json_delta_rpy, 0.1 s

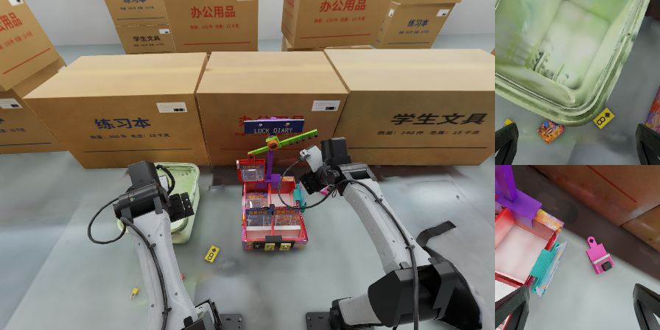R 401 -166 254, 65 0 -76, 39 -85 34, 89. L 248 311 273, 41 17 -89, 38 -92 0, 98. Camera -71 69 822, 68 1 -73, -1 -100 -2

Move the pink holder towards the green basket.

{"right": {"position": {"x": 2.2, "y": -8.3, "z": -7.7}, "rotation": {"roll": 1.7, "pitch": 0.3, "yaw": 0.4}, "grip": 0.92}, "left": {"grip": 1.00}}
